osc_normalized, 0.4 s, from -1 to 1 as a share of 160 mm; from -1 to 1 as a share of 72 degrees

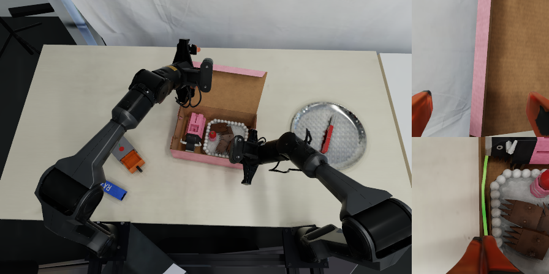R 233 -82 97, 10 56 -82, 99 -16 1, 3. L 455 39 263, 69 -37 -62, -65 6 -76, 87. Camera -5 -2 885, 37 1 -93, 2 -100 0

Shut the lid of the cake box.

[0.000, 0.007, 0.012, 0.008, -0.004, 0.012, 1.00, 0.071, 0.135, -0.158, 0.011, 0.205, 0.197, -0.76]
